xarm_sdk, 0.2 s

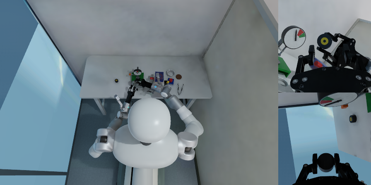R 534 84 173, 41 90 -17, -11 -14 -98, 31. L 482 121 153, 79 -28 54, -61 -47 64, 49. Camera -165 26 1303, 46 3 -89, 7 -100 0
right.set_servo_cartesian([534.0, 83.7, 173.3, -99.9, 2.3, -24.9])
right.set_gripper_position(367)
left.set_servo_cartesian([482.1, 120.8, 153.3, 49.8, -33.1, 95.0])
left.set_gripper_position(593)

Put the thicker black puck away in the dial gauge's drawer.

right.set_servo_cartesian([531.5, 84.7, 177.5, -98.5, 4.8, -24.8])
right.set_gripper_position(245)
left.set_servo_cartesian([482.0, 120.6, 152.9, 49.8, -33.1, 94.8])
left.set_gripper_position(604)
